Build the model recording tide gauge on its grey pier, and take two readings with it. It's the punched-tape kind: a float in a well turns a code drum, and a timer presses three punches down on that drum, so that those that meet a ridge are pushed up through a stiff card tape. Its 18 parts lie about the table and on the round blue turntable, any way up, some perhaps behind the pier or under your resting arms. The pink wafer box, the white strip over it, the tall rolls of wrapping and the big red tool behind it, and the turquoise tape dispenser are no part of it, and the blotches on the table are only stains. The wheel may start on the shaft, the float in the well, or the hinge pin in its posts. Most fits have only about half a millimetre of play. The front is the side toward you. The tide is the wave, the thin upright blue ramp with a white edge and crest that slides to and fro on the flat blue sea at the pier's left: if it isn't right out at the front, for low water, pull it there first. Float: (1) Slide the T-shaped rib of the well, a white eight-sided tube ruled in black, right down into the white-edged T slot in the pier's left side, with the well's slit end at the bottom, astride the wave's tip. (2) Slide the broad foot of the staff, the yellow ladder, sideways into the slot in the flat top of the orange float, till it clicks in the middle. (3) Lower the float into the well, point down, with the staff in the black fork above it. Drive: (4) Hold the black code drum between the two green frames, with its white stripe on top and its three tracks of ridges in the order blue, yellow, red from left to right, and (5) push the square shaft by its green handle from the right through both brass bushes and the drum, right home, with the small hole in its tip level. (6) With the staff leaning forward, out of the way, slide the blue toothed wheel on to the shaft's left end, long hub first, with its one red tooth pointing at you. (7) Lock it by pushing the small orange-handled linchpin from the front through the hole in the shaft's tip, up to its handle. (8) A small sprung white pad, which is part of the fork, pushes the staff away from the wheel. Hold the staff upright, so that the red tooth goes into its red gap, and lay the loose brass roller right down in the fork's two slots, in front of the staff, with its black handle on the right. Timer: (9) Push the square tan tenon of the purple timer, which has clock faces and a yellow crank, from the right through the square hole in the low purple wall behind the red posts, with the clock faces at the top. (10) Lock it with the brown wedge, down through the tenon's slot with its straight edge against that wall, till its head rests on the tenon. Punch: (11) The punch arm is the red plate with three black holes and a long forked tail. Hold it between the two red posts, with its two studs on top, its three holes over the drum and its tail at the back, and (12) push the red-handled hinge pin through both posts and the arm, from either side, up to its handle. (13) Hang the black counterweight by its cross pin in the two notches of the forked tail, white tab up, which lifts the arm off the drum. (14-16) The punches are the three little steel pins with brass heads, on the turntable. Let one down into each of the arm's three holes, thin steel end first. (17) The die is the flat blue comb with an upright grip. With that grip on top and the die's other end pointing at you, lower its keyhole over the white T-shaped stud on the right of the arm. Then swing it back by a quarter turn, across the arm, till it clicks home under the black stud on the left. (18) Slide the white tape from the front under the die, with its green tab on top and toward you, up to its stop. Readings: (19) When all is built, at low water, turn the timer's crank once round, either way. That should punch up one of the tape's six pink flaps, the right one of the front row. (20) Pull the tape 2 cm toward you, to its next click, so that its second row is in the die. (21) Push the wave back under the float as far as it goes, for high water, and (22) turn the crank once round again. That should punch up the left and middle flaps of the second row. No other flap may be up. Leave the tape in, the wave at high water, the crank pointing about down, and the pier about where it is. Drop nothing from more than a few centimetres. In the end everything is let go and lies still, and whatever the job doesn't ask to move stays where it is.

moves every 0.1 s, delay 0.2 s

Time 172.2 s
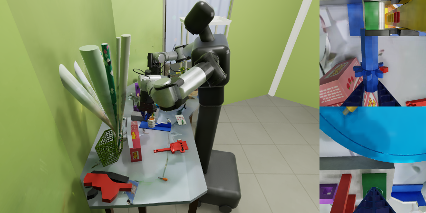C535 R488693557495597475598500482000e541630621 L476693493490599514598512482019e505607426

L501500504
L500500503
L500501503
L501501503
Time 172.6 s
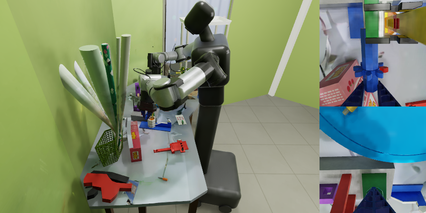C535 R488693557495597475598500482000e541630621 L476692494490598514597512481019e505607427

L501500503
L500500503
L500500504
L501500503
